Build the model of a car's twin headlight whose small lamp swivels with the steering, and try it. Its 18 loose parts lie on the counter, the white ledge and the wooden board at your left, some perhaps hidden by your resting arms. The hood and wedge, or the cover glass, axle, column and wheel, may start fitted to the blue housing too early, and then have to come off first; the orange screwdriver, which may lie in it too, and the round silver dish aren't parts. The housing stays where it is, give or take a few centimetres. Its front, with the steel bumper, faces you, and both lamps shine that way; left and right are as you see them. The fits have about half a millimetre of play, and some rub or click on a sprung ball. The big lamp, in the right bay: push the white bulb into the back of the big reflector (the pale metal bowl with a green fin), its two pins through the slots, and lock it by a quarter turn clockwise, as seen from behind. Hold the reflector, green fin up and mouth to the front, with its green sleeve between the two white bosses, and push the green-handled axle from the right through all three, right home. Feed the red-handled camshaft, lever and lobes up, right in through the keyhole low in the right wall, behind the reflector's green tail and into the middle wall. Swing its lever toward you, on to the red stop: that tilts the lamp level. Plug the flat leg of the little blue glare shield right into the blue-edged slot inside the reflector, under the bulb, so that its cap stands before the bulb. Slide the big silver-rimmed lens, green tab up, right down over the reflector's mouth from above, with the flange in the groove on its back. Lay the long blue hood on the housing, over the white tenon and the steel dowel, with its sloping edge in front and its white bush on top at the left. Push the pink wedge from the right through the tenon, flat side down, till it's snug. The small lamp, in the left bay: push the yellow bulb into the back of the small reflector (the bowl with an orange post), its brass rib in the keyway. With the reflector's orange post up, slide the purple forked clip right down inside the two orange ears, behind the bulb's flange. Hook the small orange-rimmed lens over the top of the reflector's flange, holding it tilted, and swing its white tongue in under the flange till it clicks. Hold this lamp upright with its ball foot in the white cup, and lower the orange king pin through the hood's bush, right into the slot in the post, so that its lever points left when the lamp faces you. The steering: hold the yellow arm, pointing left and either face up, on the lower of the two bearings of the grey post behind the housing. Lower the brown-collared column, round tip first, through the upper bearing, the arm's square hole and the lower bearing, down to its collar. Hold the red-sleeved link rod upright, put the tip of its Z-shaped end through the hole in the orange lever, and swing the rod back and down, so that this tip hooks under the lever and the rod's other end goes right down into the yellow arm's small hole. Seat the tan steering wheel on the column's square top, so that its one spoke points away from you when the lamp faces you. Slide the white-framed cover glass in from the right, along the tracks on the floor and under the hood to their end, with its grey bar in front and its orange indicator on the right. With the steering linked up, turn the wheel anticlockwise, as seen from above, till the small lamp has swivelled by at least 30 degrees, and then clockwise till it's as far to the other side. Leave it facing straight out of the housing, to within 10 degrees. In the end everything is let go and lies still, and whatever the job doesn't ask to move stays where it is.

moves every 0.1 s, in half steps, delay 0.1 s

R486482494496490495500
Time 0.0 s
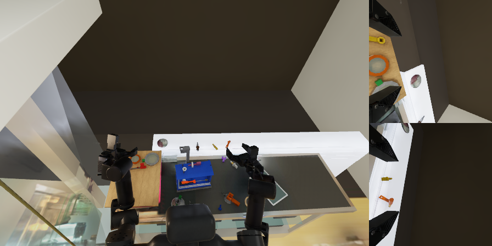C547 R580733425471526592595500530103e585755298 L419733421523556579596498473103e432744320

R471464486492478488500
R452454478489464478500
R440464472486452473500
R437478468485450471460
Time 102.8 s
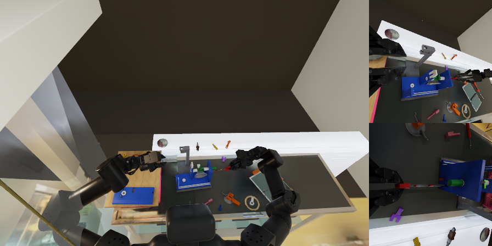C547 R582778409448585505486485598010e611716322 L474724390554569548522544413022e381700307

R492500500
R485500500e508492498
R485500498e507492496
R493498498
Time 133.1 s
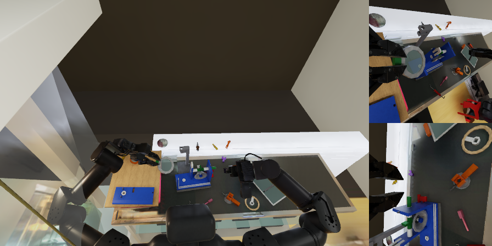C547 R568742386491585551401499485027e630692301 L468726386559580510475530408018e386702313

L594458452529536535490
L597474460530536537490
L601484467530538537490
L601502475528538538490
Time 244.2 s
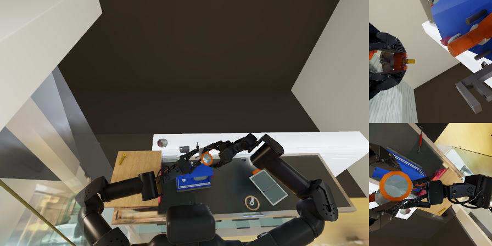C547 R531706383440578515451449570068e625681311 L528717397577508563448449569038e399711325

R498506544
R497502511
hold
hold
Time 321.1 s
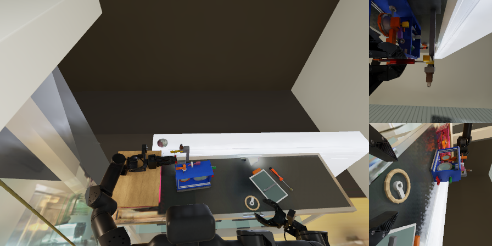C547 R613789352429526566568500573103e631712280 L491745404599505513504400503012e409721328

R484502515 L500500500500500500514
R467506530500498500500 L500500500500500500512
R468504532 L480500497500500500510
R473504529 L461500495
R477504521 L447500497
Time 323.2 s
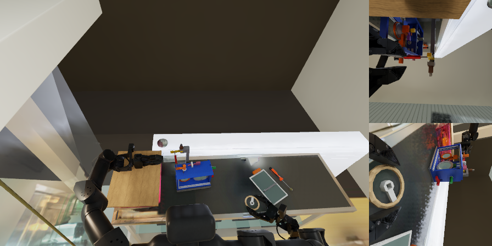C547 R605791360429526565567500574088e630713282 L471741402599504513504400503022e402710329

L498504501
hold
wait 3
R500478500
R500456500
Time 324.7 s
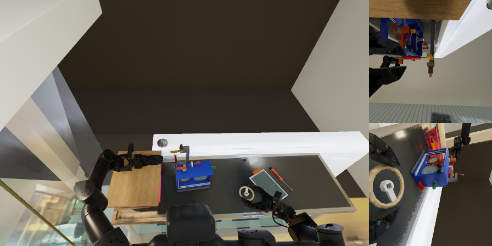C547 R590769367425528560563501578088e635692278 L470742402599505513504400503022e402709329

R408416556504490501490
R406416556504488501490
R403418555504488501490
R404420557504488501490
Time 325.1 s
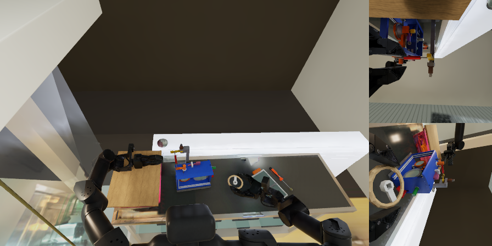C547 R572755378421528554557501582088e635688279 L470742402599505513504400503022e402709329

R400424556505488503490
R398424559505488503490
R396428557504488501490
R396428559504488501490
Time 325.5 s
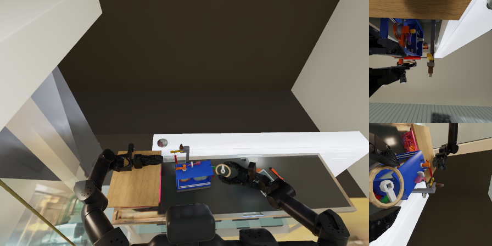C547 R552742389417527548550501587088e634692285 L470742402599505513504400503022e402709329

R394432560505488503490
R395436562505488503490
R395442562504488501490
R396444564504488501490
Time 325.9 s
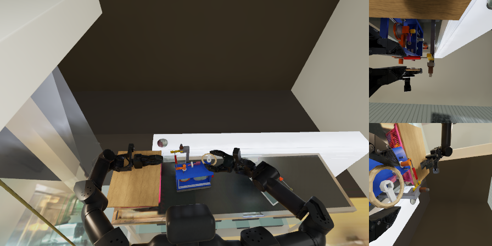C547 R531731401413527541542501591088e629701300 L470742402599505513504400503022e402709329

R394448564502488501490e433542600
R393450562502488501490e423534599
R391450563503488503490
R391456563502488501490
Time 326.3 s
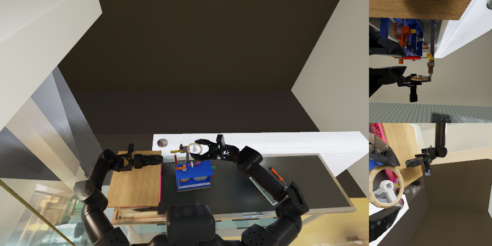C547 R510723413409527533534500594088e615708320 L470742402599505513504400503022e402709329

R409466553502490501490
R425472543502492501490
R462514526
R488548508
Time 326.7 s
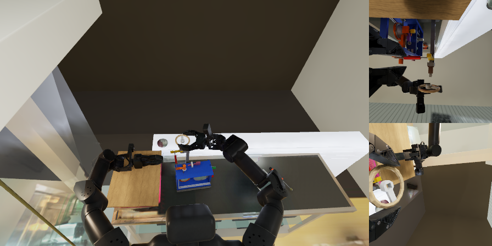C547 R493717423407525527528499596088e601708334 L470742402599505513504400503022e402709329

R502546501
R500520500
hold
hold
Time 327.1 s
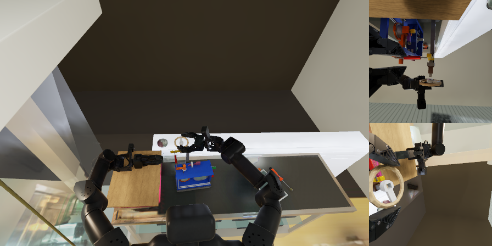C547 R492723423407526527528499596088e599711334 L470742402599505513504400503022e402709329

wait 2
R500500500
hold
R500502500
R502504499
R502506499
R500506500
R500510500
R502514499
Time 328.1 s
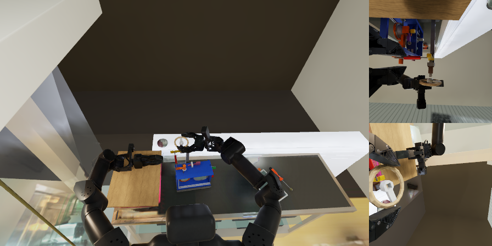C547 R492724423407525527528499596088e599711334 L470742402599505513504400503022e402709329

R500514500
R500510500
R499508498
R499508498
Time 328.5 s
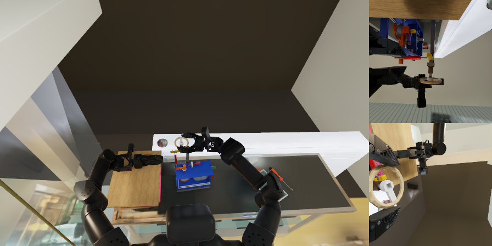C547 R492725424407525527528499596088e599712334 L470742402599505513504400503022e402709329

R499508498
R499508498
R501512498498498499490
R502516499
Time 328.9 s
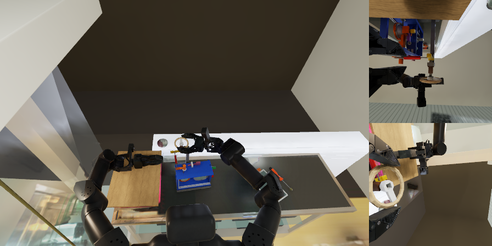C547 R492726423407525527528499596088e599712334 L470742402599505513504400503022e402709329

R500518500
R500518500
R500512500
R500508500
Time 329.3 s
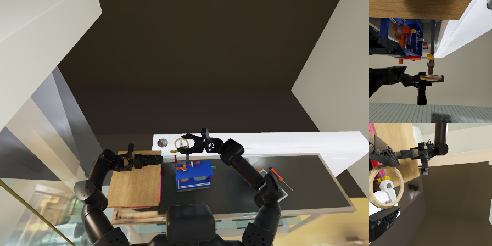C547 R492728423407526526527499596088e598712334 L470742402599505513504400503022e402709329

R501508498
R501508498
R500506500
R500504500
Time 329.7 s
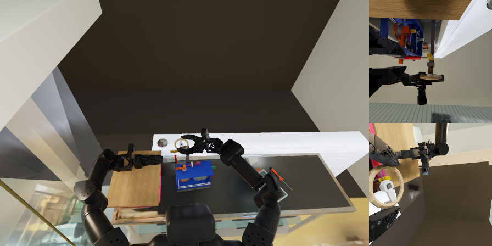C547 R492729423407526526527500596088e598713334 L470742402599505513504400503022e402709329

R502504499
R502504499
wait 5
R500502500500500500514
R500502500500500500514
R500502500500500500512
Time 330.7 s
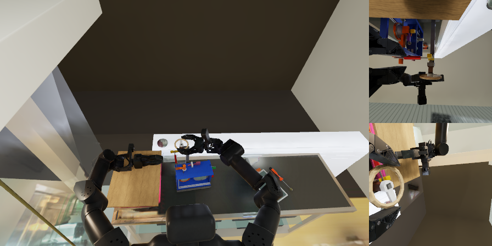C547 R492730423407526526527499596092e598713334 L470742402599505513504400503022e402709329

R500496500500502500506
hold
R498494499
hold
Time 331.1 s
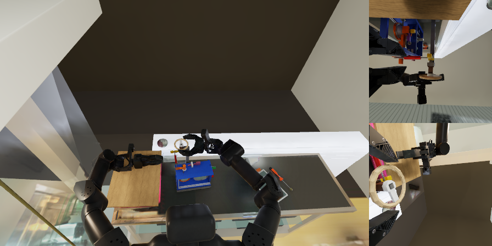C547 R493730423407527527527500596101e599713333 L470742402599505513504400503022e402709329

hold
R517492495
R537486489500498500500
R549486490
R547486489
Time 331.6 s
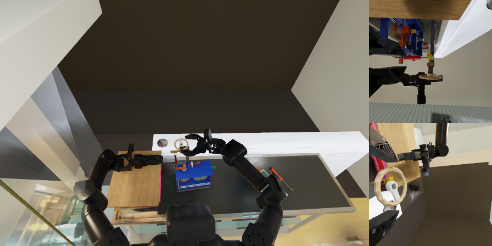C547 R497728422407526526527500596101e602712332 L470742402599505513504400503022e402709329

R555504482503498489500
R565522479503496476500
R586534475504492463500
R604538470506490455500
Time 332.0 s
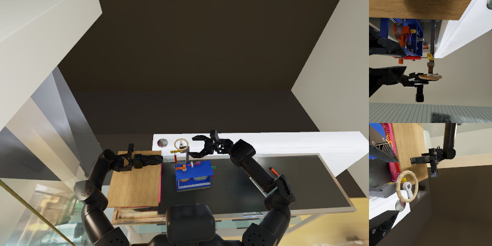C547 R509731418410537524524495597101e609708327 L470742402599505513504400503022e402709329

R614538471507492452500
R611538468507490452500
R611540468506490455500
R611540466506492455500
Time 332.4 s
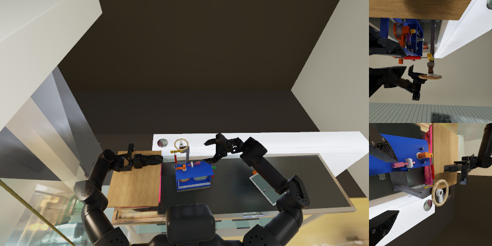C547 R532740411426565520512485598101e617699321 L470742402599505513504400503022e402709329

R613540465505492453460
R611538466505490453460
R611540466505490453460
R611542466506490455460
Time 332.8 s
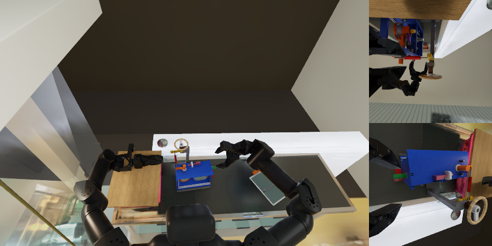C547 R556749404452586518499479598072e623694314 L470742402599505513504400503022e402709329

R608540465506490455469
R608542463503490453479
R606542463504490455491
R608542463506490455500
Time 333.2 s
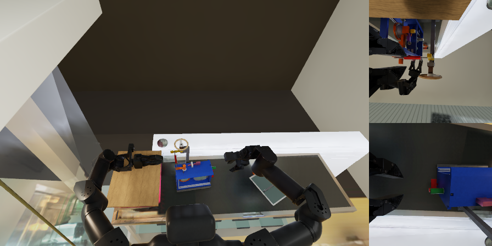C547 R579757398482596520484477596036e627692307 L470742402599505513504400503022e402709329

R610544462503490453500
R607544461503490453500
R607546459504490455500
R608548456502490456500
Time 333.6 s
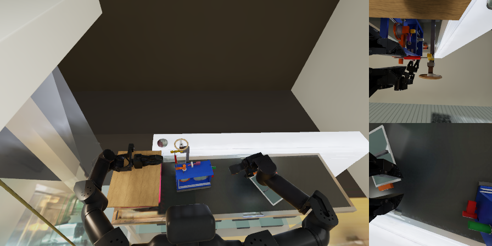C547 R603765392515596525470481593035e631692299 L470742402599505513504400503022e402709329

R608550456501492454500
R606552455501492454500
R606552455502490456500
R608552454502490456500
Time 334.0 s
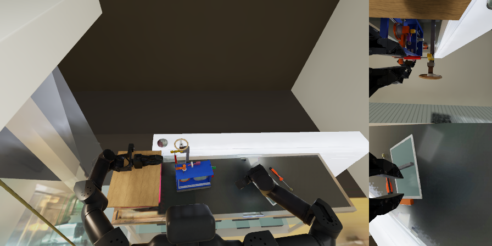C547 R626773385545584531458490590035e633693292 L470742402599505513504400503022e402709329

R592544459500494463500
R573540464500496471500
R540522480499498484500
R515514485
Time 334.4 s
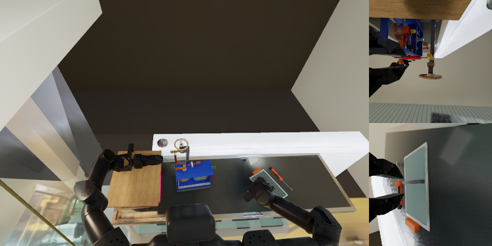C547 R642780379562570535452499587035e634695288 L470742402599505513504400503022e402709329

R504502499
hold
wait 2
R512512507501500502500
R522522512
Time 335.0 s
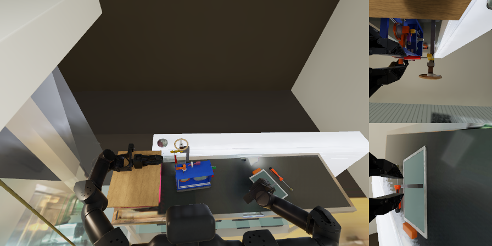C547 R643782378563570535452500588035e634695288 L470742402599505513504400503022e402709329

R524524510499500502500
R514518504
R512512505
R510514505
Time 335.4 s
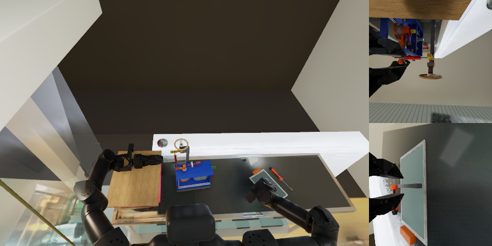C547 R647785380562571535452500587035e633696289 L470742402599505513504400503022e402709329

R510514505
R509514504
R504508501
R504508501
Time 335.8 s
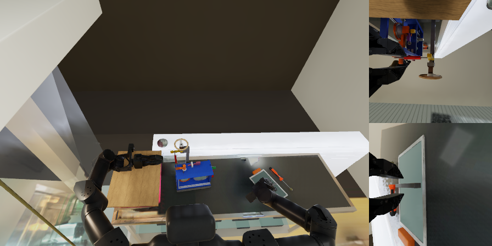C547 R649787382562571535452500587035e633697290 L470742402599505513504400503022e402709329

R507510504
R507510502
R504506499
R502504499
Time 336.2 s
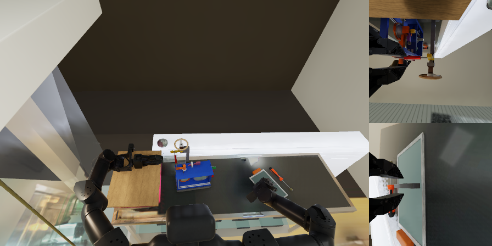C547 R650789382562571534452500587035e633697291 L470742402599505513504400503022e402709329

R500504500500500500465
R500502500500500500465
R500502500500500500475
R500500500500500500491
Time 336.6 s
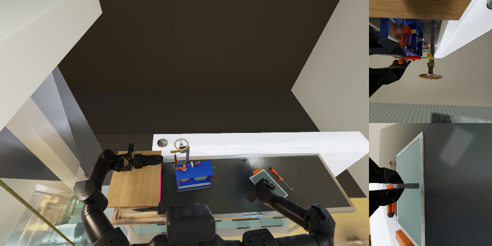C547 R650789382562571534452500587010e633697291 L470742402599505513504400503022e402709329

R500500500500500500491
R500500500500500500491
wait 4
R500478500
R500456500
R501438504
R500434506
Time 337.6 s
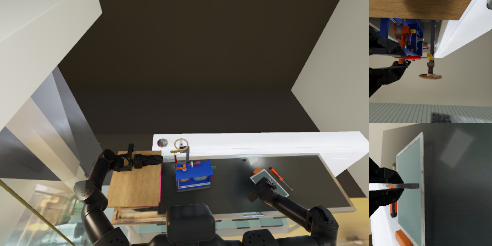C547 R650785381562571534451501587010e633695289 L470742402599505513504400503022e402709329

R496450507508512512491
R494464508515522523491
R491460511520530532491
R486454510524538541491
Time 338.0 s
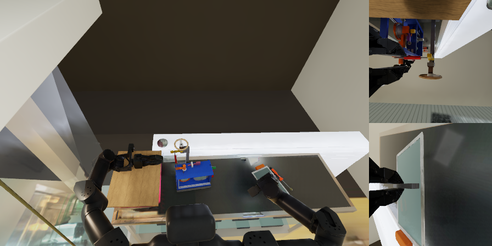C547 R649777381556577531462491592010e634693286 L470742402599505513504400503022e402709329

R482450516527540542491
R479454514524540541491
R471458515524540541491
R467460514527540542491
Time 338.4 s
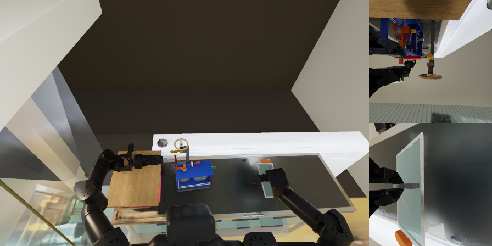C547 R645771382539587529498469595010e635690283 L470742402599505513504400503022e402709329

R456468513527540542491
R451470512524540541491
R439476511522538541491
R435478513524538541491
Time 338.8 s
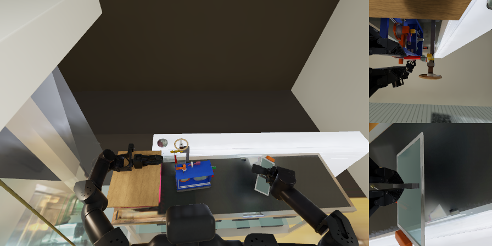C547 R635767383519592535538460583010e635688281 L470742402599505513504400503022e402709329

R426484511524538541491
R422486512524538539491
R418492511523536537491
R415498510523536537491
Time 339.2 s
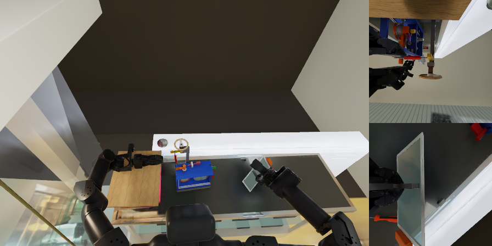C547 R619766385503588546572466560010e635688279 L470742402599505513504400503022e402709329

R409504508522534539491
R406508506519534538491
R405514502519534536491
R399520498517532537491
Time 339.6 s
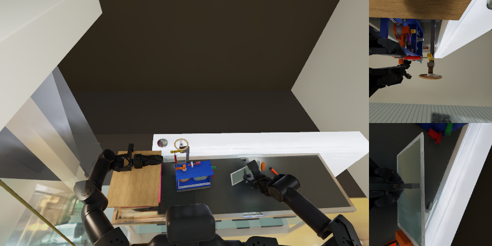C547 R599767387494579561592482533010e635689277 L470742402599505513504400503022e402709329

R413522494513526532491
R427520492510520526491
R439518491504510515491
R449520490
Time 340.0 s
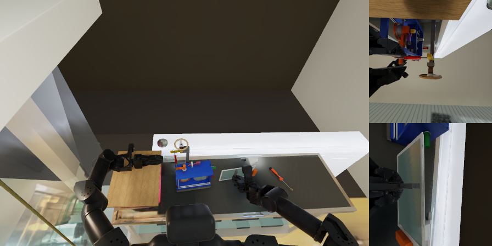C547 R584770387491571570599499514010e635690278 L470742402599505513504400503022e402709329

R452518493
R452518493
R467510495
R484502496
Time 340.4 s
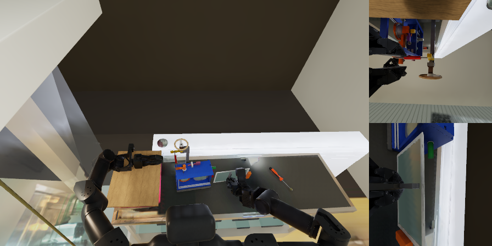C547 R576774385490571570599500514010e635692283 L470742402599505513504400503022e402709329

R496496501
R496496501
R496496501
R496496501
R498496501
hold
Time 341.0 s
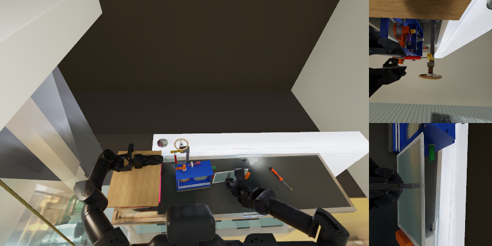C547 R575775385490571570599501514010e635692284 L470742402599505513504400503022e402709329

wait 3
R501498502
R498498501
hold
R496498499
R496498499
R494500500
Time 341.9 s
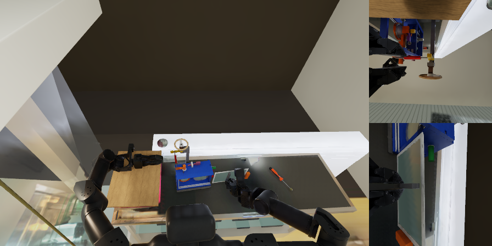C547 R574774385490571570599501514010e635692284 L470742402599505513504400503022e402709329

R490500501
R485500498
R485500498
R489502497
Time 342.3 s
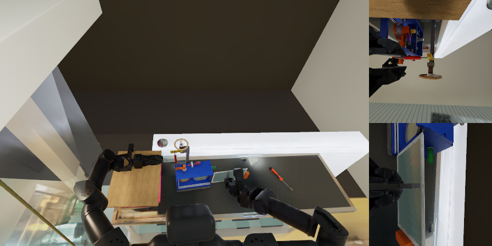C547 R573774385490571570599500514010e634692285 L470742402599505513504400503022e402709329

R493502498
R493502498
R493502498
R493502498
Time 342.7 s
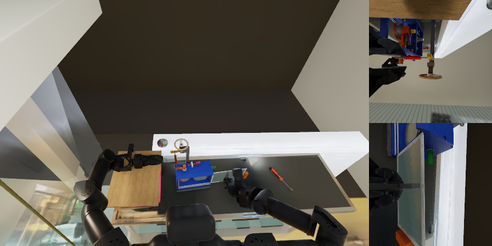C547 R572774385490571570599500514010e634692285 L470742402599505513504400503022e402709329

R491502496
R486502496
R480502495
R477502494
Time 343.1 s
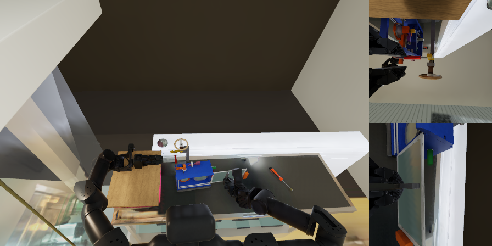C547 R571774385491571570599500513010e634693286 L470742402599505513504400503022e402709329

R478500496
R477498498
R481498499
R489498499
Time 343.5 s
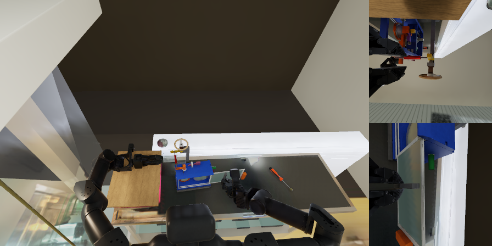C547 R568774384490571570599500514010e634693288 L470742402599505513504400503022e402709329

R494498500
R494498500
R494498500
R494498500
R496498499
R496498501
hold
R498500501
R502500499500498500491
R500498500
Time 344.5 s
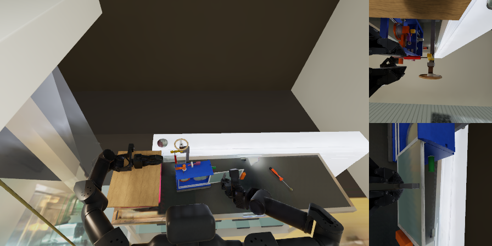C547 R567774384489571570599500515010e634693288 L470742402599505513504400503022e402709329

R500500500
R498500501
R498500499
R493500498
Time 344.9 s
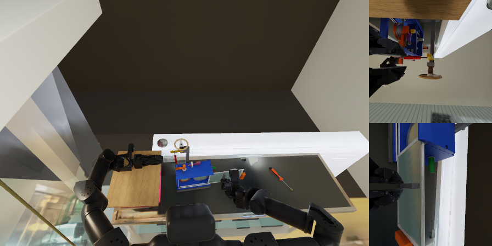C547 R567774384489571570599500515010e634693288 L470742402599505513504400503022e402709329

R487500498
R485500498
R487500498
R487500498
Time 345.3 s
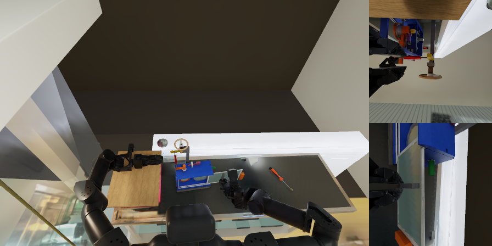C547 R565774384489571570599500515010e633694290 L470742402599505513504400503022e402709329

R487500498
R485500498
R485500498
R485500498
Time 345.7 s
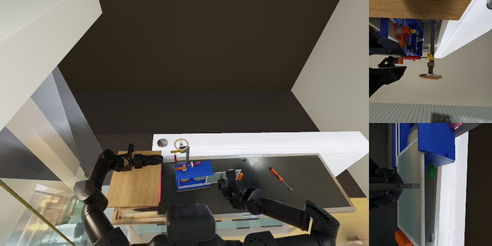C547 R562774383489571570599500515010e633694292 L470742402599505513504400503022e402709329

R487500498
R485500498
R485500498
R485500498
